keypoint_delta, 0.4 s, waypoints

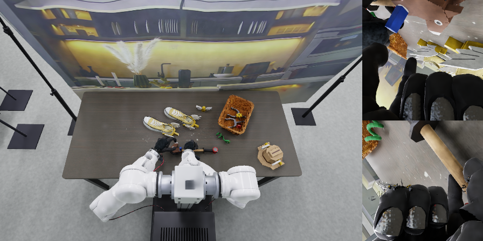R 98 1329 465, 19 98 -2, -3 -2 -100, 11, tips 12 -146 198, 10 -158 188, 2 -128 109, 15 -127 98, 24 -125 89. L -21 1247 473, 93 36 -3, 0 8 100, 31, tips -16 140 192, -9 174 188, -18 123 105, -6 123 92, 0 126 80. Camera 1347, 1 88 47, 100 -2 0

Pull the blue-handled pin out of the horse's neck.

R500502502500500490501501512t500499500l500500500 L498516493500498500501499509t500500500i499501500r500500500l500500500
